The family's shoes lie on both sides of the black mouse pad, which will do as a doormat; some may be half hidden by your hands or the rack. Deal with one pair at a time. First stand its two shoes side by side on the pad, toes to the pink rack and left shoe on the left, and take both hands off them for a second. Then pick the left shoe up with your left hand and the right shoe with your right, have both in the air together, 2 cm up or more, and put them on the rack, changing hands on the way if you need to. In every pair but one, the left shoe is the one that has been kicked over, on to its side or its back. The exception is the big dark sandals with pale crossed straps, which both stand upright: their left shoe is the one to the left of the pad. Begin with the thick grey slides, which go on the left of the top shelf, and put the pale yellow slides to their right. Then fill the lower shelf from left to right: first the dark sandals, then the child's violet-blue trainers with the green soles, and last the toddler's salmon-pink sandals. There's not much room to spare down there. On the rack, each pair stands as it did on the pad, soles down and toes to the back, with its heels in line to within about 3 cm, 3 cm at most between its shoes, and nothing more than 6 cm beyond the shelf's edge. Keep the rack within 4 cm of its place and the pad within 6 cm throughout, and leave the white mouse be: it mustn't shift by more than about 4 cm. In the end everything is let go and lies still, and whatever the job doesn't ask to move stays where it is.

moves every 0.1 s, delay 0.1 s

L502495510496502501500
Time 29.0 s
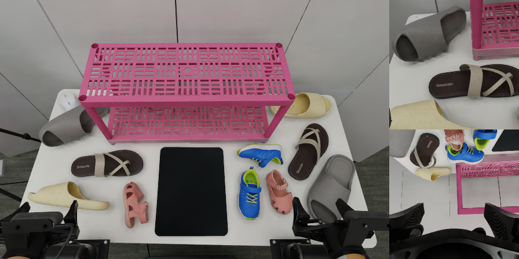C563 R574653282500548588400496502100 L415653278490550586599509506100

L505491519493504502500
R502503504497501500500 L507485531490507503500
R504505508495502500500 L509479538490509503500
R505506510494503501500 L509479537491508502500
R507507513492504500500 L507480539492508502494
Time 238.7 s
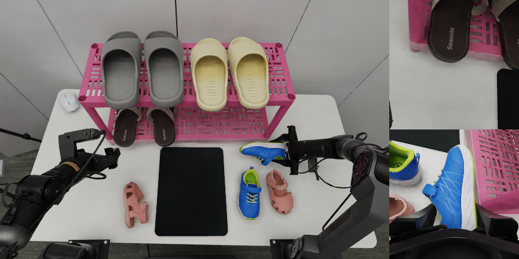C563 R569705336437574525501469595058 L433669316514576563596475509099

R468465487500512507490 L521506499502499488500
R464467488501514507490 L523506499502498487500
R462475490499515507490 L526507498502497485500
R460482491496516507490 L528507498502497485500
R461486491494515507490 L527507498501497484500
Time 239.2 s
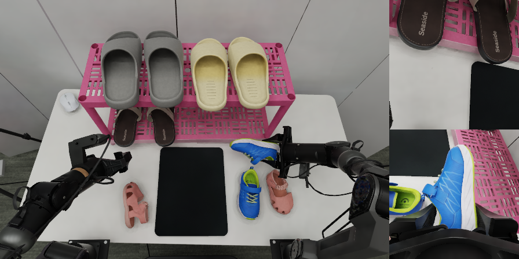C563 R554694330438571534519471594058 L443673314527572563590458509099

R461490489491514508490 L530507497501496483500
R460492486489513509490 L534508495501496482500
R467494488490511508490 L528507496500496485500
R470493486488510509490 L529507495499495484500
R470492484486510510490 L534507493499495482500
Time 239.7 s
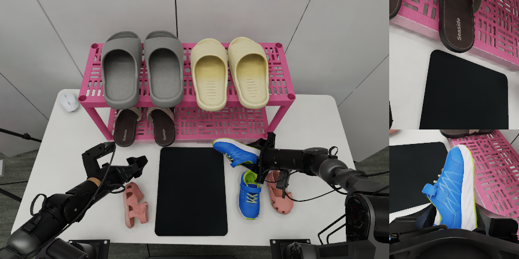C563 R541694326438571533533485593058 L455675311540565565579440511099

R476492486488508509490 L528506494499495486500
R476491482488508509490 L528503492499494485500
R476489479486508509490 L531502489498494485500
R478489481487507509490 L527502490498494487500
R477488477487507509490 L527500489498492488500
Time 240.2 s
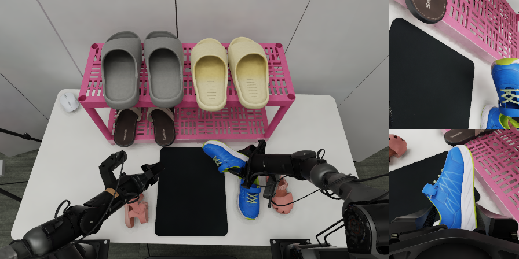C563 R530692319434571527545508589058 L471677305551556565562424517099

R475488472486507509490 L530499486498492488500
R477488474487506509490 L525499488498492489500
R479488474487507509490 L527497489498491489500
R479487475488507509490 L531494490499492489500
R480487475488506509490 L532493490500492489500
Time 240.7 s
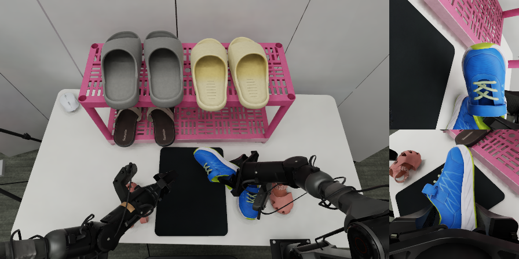C563 R523690309431569520549525584058 L481677299553552567550417524099

R484489481491506507490 L525494493500493491500
R487489484492505506490 L520498500500495494500
R488490485493504506490 L517501506500496496500
R489490487494504506490 L516503508501497497500
R491491488495504505490 L515502508501498497500
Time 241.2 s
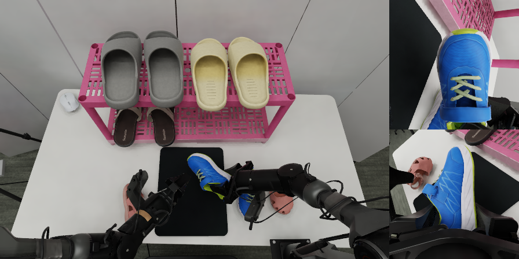C563 R517688302428567516552537577058 L490677296553548570540413529099

R492491490495503505490 L512501507502499498500
R493491491496503504490 L511500507
R493491492496503504490 L510500507502499498500
R493491492496503504490 L511499508
R494492492496502504490 L510499507
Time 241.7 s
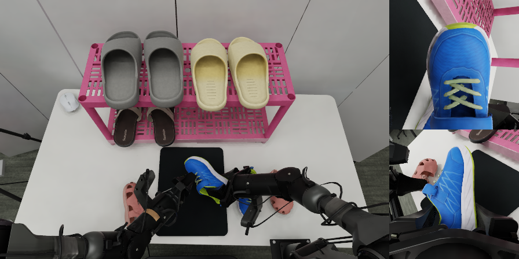C563 R515687299427566515553542573058 L494679298553547570538413530099

R495493494498502504490 L507498506
R497493496499502504490 L505498505
R498493498499501503490 L503498505
R498493499500500503490 L503498504
R498493499 L503497504
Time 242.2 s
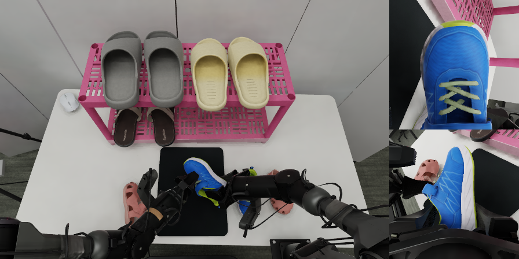C563 R514687298426566514554545571058 L496679298554547570537412530099

R497493498 L503497504
R497494498 L502498503
R498495498 L501499502
R498497498
R499498498
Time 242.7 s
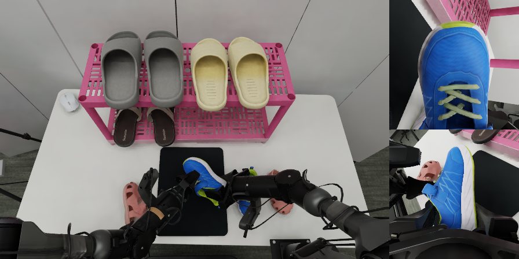C563 R513686297425564514553546572058 L496679299553546571537412529099

hold
hold
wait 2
L505505506501500503500
L510510512502501506500
L513512516502502506500
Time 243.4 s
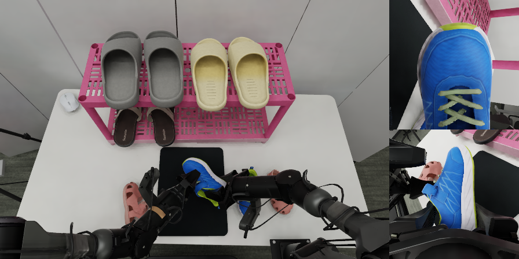C563 R513686297425564514552546572058 L497680300552546572538412529099

L514513516501503505500
L513513513500503503500
L511512510
L509510508
L508508506
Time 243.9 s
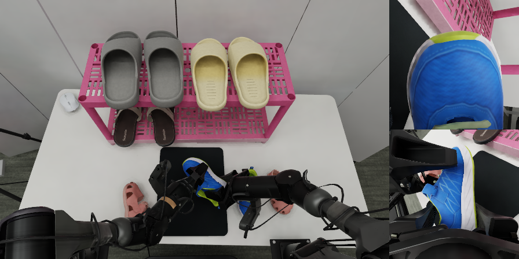C563 R513686297425564514552546572058 L502684307551546572542413525099

L505506503
L502505500
L501504498
L501503497
L500503497498500500460
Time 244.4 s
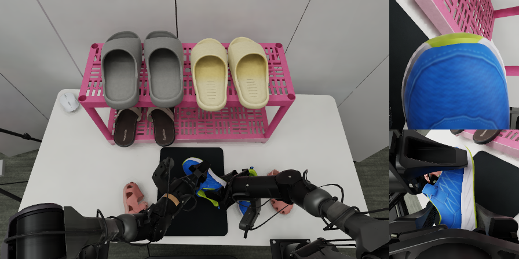C563 R513686297425564514552546572058 L503685309552546572542413525099

L500503497498500501460
L500503498499500500460
L500501499499500500460
L500501499499500500460
L500501499499500500460
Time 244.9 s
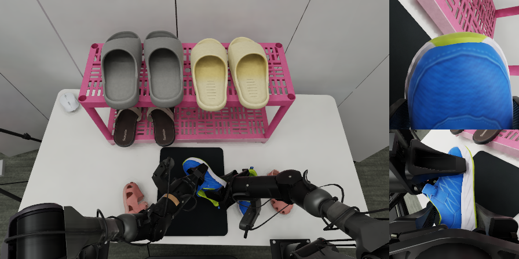C563 R513686297425564514552546572058 L503685309552547572543413526071

hold
hold
R500500501500500500534
R500500501500500500534
R499500500500500500527
R500501501500501500507 L499498502
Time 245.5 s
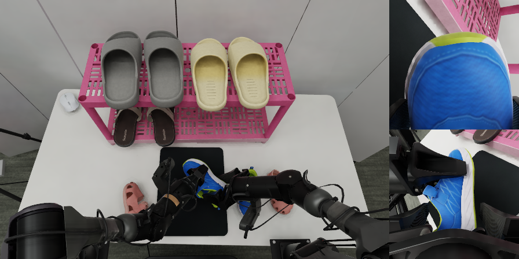C563 R513686297424564514552546571091 L503687308552549570544414528071

R508494499 L499496502
R516488498 L500497502
R526481495500499499500 L500498502
R531478492500497498500 L499498503501501501490
R529479492500496498500 L499499503
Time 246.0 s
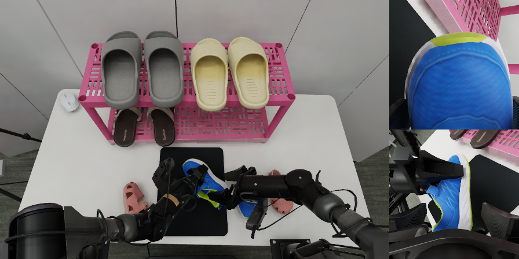C563 R518680297424563516552546572091 L503687308551549571543414528071

R525484493502490496500 L499502502500502502490
R521488495505485495500 L500503502499504504490
R516495498508481494500 L500506502497505505490
R511502499510478493500 L500507502497506506490
R507508501510478493500 L500507502496507506490
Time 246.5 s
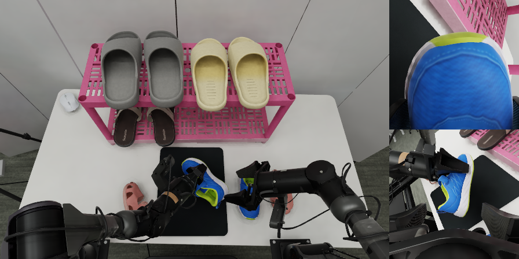C563 R527673295425565506538536585091 L502689310551553568548417529071

R506512502509478493500 L500507502496508506490
R505513502509478493500 L500507503496508507490
R505514502509477493500 L500507503496508507490
R506514501509477493500 L500507503495509507490
R506514501509477493500 L499508503495509507490
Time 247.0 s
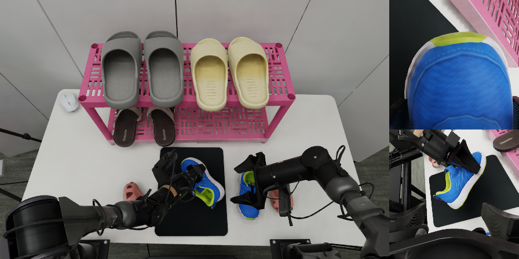C563 R529677297430571494514521597091 L501694311551563559558424530071

R506514500508477493500 L498509503495509508490
R507514501508477493500 L498509502494508508490
R507514501508477493500 L497510502494508509490
R508514502509477493500 L497512502494509509490
R509514503509476493500 L496512502494509509490
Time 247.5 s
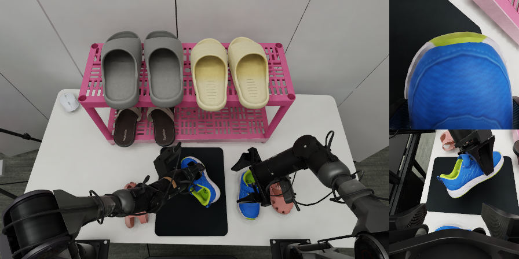C563 R531681298439578484485508598091 L499697312549572548569434530071

R509514503509476493500 L495512502494509509490
R509514504508476493500 L495511502494508509490
R510513504508476493500 L495511503494507509490
R511513505508476493500 L494511503494507509490
R511513505508476493500 L493510502493507509490
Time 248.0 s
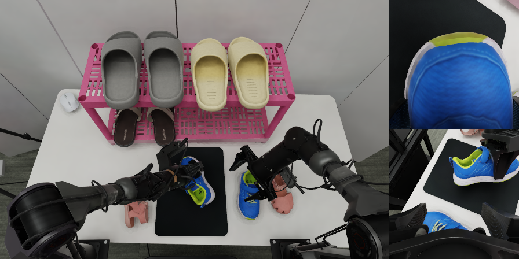C563 R534684299451584478457499590091 L498701314545580539578443527071

R511513506508476494500 L493510502493508509490
R511513507508476494500 L494509501493508509490
R512512508508476494500 L494507501493508509490
R512512508508476493500 L493507500493507509490
R513511509507476493500 L491507501492508511490
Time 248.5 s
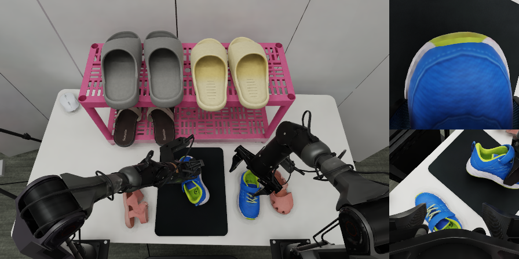C563 R537688302464590474431493572091 L496705315538588528586455523071

R513511509507475493500 L489507501491509513490
R513510510507475494500 L488506501491509515490
R513509510507475494500 L488507500491509515490
R513509511507475493500 L487507499491509516490
R513509511506475493500 L485507499491509516490
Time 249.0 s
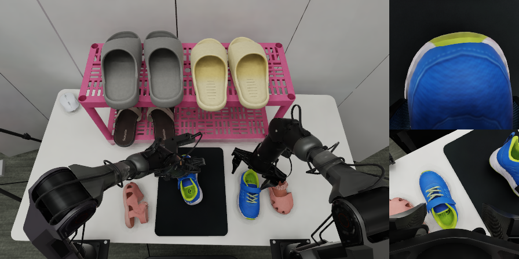C563 R542691306480595475410492542091 L493707316524596513596475515071

R514509511505475493500 L484505499492509516490
R514509512505475493500 L483504498492509516490
R511512508503480494500 L485503498493508513490
R507514504501486496500 L487501497495506510490
R505515502500491497500 L489500497496504507490
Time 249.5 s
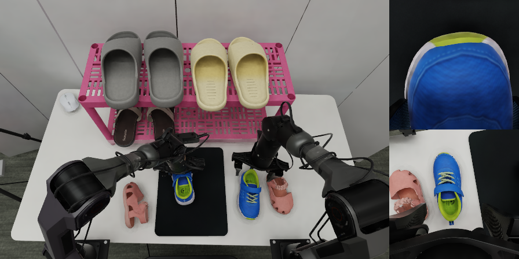C563 R546693308492597475401496517091 L489709317508600504599491507071

R503514503500493497500 L491500498497503506490
R503515503501494497500 L492500498497503505490
R504515502501494497500 L492500498497503505490
R504515502501495498500 L492500498497503505490
R504512501500496498500 L493499498497502505490
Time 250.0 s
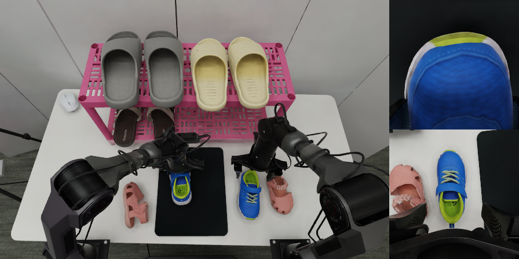C563 R547696309496597474400498509091 L487709317504600501600496503071

R503510501501497498500 L493499498498502504490
R502508502501497498500 L494499498498501503490
R502507502501498498500 L495499498
R502506502 L495499498
R502506502 L496500499
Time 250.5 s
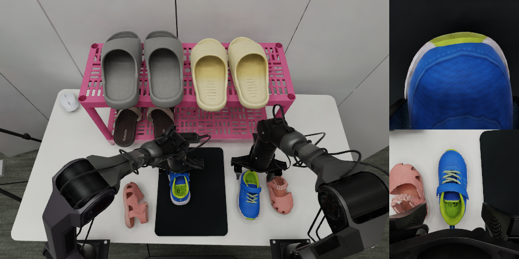C563 R547698308497596474400499508091 L486709317501600500600499502071

R502505501 L497500499
R501503500
hold
hold
hold
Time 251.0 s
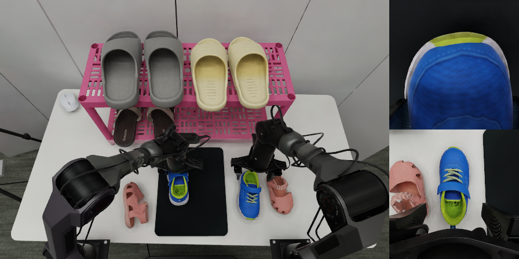C563 R548699309499597475400500506091 L486709316500600499600500502071

hold
R500500500 L501505503500501504490
L501510506499502508490
R500512498 L501516505499502508490
R500523495 L501519502499502506490
R500530493 L502518499499501503490
R499530494 L503515499
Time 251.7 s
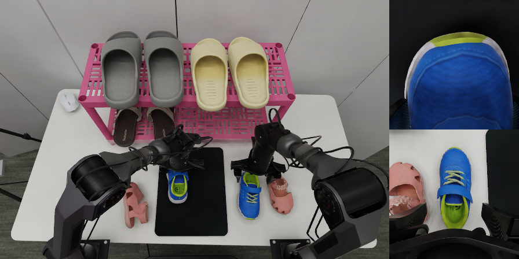C563 R548704307500596474400501506091 L485714319492600498600508499071

R498525495 L504508500
R497521495 L503507499
R497516497 L503507499
R497514497 L503507499
R497508498 L503507499
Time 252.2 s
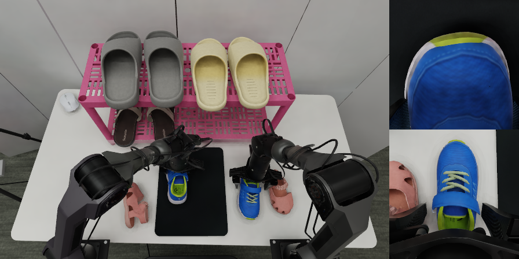C563 R549714305500597475400502506091 L485715319491600497600509499071

R497504499 L503507499
R498501499 L503507499501500500530
R498500499 L503507499501500500530
R498500499 L503506499500500500524
R498500499 L500498499500500500505
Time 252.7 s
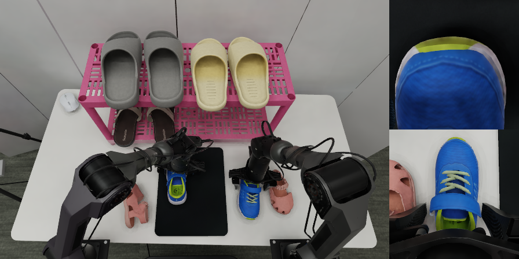C563 R549715305500597475400502506091 L486718319490600498600510499098

L499496499
L499496499
L500497499
R500500500500500501460 L499497499
R500500500500500500460 L499497500
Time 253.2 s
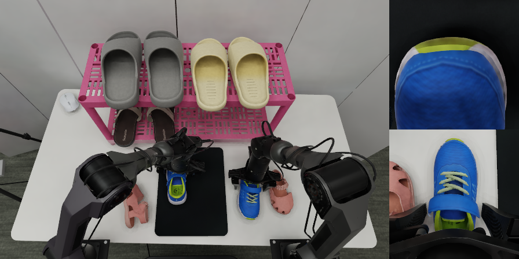C563 R548715305499597475400501506083 L486718319490600498600510499099

R500500500500500500460 L499498500
R501500500500500500460 L500498500
R501500501500501500460
R500500500500500500460
L501487500
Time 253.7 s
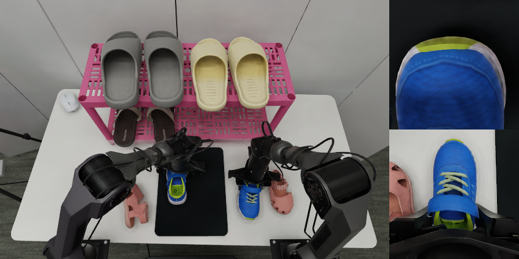C563 R548715305499597475400500506060 L486717319491600498600509499099

L502475500
R500487500 L503459498500503501500
R500475500 L505448497501507501500
R497465501501494501490 L504456491502514501500
R495461502502488501490 L501468487502520502500
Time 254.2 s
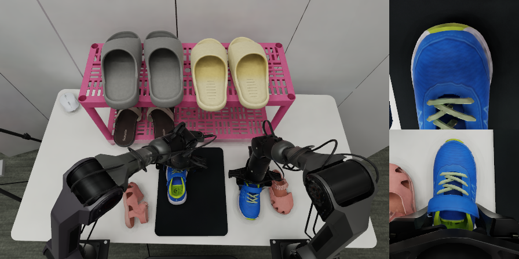C563 R548711304498597474400500505060 L487702317491600500599509494099

R493474503503481502490 L499481485502524504500
R492487503504477502490 L496488483501525505500
R491497503504475502490 L493492484501525506500
R490501505505474503490 L492493485501525507500
R490501506505474503490 L490494487502525508496
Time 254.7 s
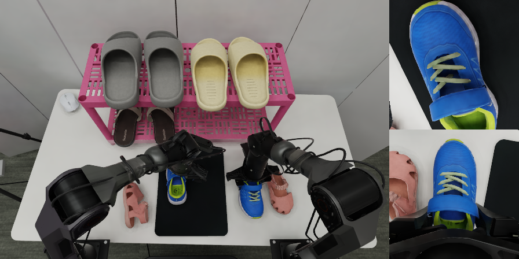C563 R545706304502597477402497480060 L487696312489599505593512464099

R490501505505474503490 L488494488502525508500
R490499504505474502490 L484495491501524509495
R490498504505474502490 L482496494501524510500
R490497504504474501490 L481498496502524510500
R489496504504474501490 L480498497502524511500
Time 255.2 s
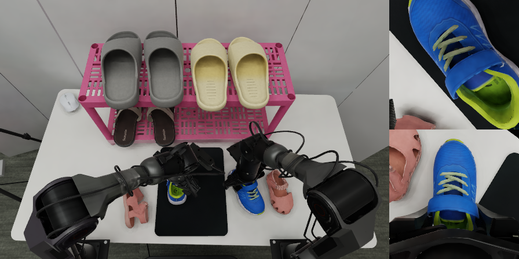C563 R541707305505598483415495448060 L482694307482598512574521436093

R488496506504474501490 L482499498502522510500
R487495508504474502490 L484500499502520508500
R487495509505473502490 L486501499502519507495
R487495508505473502490 L487501499503518507495
R487496508504474501490 L489501500503519506495
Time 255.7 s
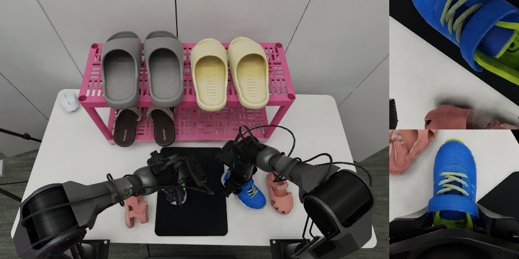C563 R537707305508599487439495421060 L474694305474595520549530418090

R486495508504474501490 L489502500503519506500
R487496508504474501490 L489502500503519506500
R487496507504474501490 L489502499503519506500
R488496506504474500490 L490501499503519506500
R488496506504473500490 L490500499502518506500
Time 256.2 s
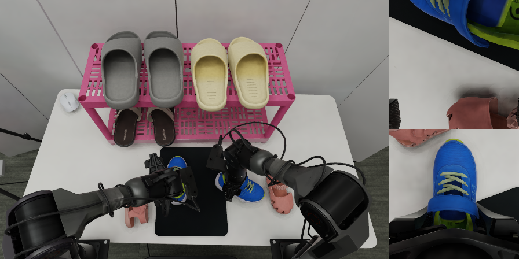C563 R533706306510599493470496405060 L469695304473592529524536410086

R489497506504473500490 L490499499502518507500
R489497506504473500490 L490499500502519507500
R488497506504474500490 L491498500502519506495
R488497505504474500490 L491497500502519506495
R488497505504474500490 L492496500502519506500
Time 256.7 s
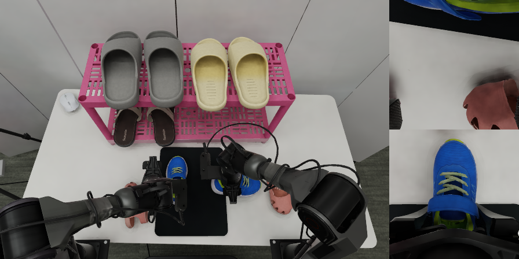C563 R530707306512599499505499400060 L464694303474589538498539408083

R489497504504474500490 L493496499502519507500
R489498504504473500490 L493495499502519507500
R489498503503473499490 L494495499501519507500
R489498502503473499490 L494495498501518507500
R489498502503474498490 L493495498501519507500
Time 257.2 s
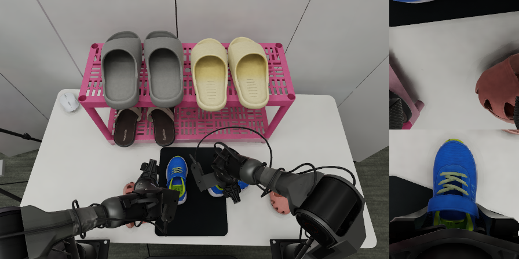C563 R526707306511599506543501410060 L461692302477586546470539413082

R488499502504474498490 L494496498501517506500
R488499502504474498490 L495496498501515506500
R488499502504474499490 L496496498501513505500
R488500502503474498490 L496497498500513505500
R487500501503473498490 L495497498500513505500
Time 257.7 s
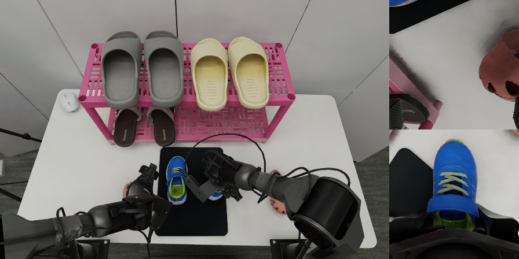C563 R522707306509599513571502430060 L458690301481584551451536421082

R487499501503473498490 L495497497500513505500
R485498501504473498490 L495497497501513506500
R485498501504474498490 L496497497501513506500
R485498501504474498490 L495497498501513505500
R485497501504474498490 L495497498500513505500
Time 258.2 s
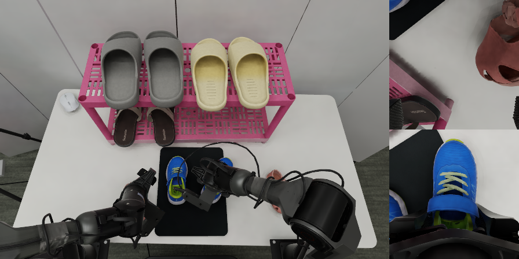C563 R517708306507598518591501459060 L455689299485583554436533430082

R485496501504475499490 L495497498500512505500
R486496501503478499490 L497498498500510504500
R487496501503481499490 L498498498501509504500
R487496500503483499490 L498499499501508503500
R487495501503484500490 L498499499500508503500
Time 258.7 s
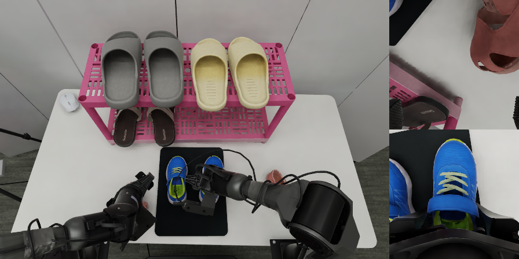C563 R513708305504598521599499484060 L453688298487582555427530439082

R486495501503484500490 L498499499500508504500
R488495502503489500490 L499499500500506503500
R491495503503493501490 L499500500500504502500
R493495504503497501490
R493495504502498502490
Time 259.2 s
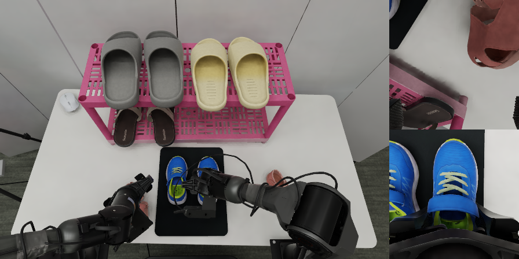C563 R511708304502597523600498499060 L452687297489582556422528444082

R494495504502498502490
R494495504
R494495503
R496496503
R497497502
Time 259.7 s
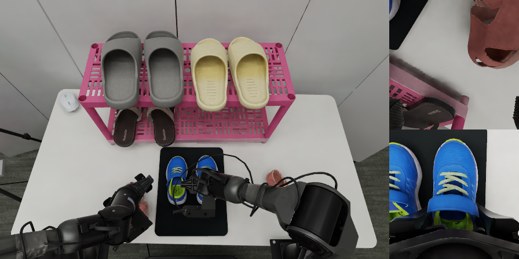C563 R510707305501597524600499500060 L453687297490582556421528445082

R499498501
R499498500
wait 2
R495505503
R491512505499500501490
R491517505
R496521502
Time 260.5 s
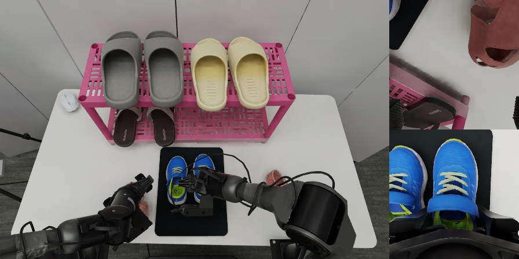C563 R507709306499597524600501501060 L453687297490582556421528445082

R500519500
R501517500
R503513499
R504510498
R505508498
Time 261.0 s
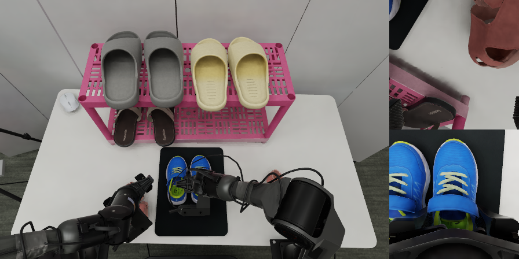C563 R506713307498597524600502503060 L453687297490582556421528445082

R506508498
R506508498
R505506498
R504504499499501499519
R503502500499500500519
